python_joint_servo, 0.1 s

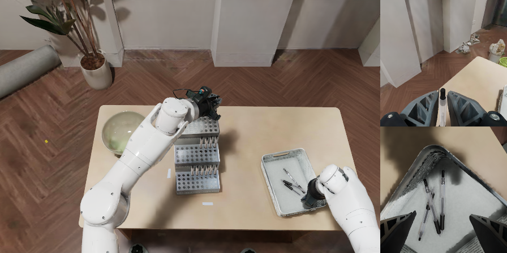R joints 8 -27 -31 -68 -143 -32 -53, 484 -444 91, 17 3 -99, -79 60 -12, 69. L joints -2 -78 -11 -46 -76 36 -13, 713 -57 381, 64 -60 -49, -69 -72 -2, 9. Camera 68 8 1300, 50 2 -87, 6 -100 0
right.servo_j([0.135, -0.473, -0.549, -1.188, -2.503, -0.557, -0.920])
right.gripper.move(0.069)
left.servo_j([-0.027, -1.358, -0.183, -0.800, -1.332, 0.627, -0.225])
left.gripper.move(0.009)

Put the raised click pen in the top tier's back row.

right.servo_j([0.083, -0.502, -0.547, -1.150, -2.470, -0.531, -0.881])
right.gripper.move(0.028)
left.servo_j([-0.018, -1.356, -0.186, -0.814, -1.340, 0.634, -0.202])
left.gripper.move(0.000)
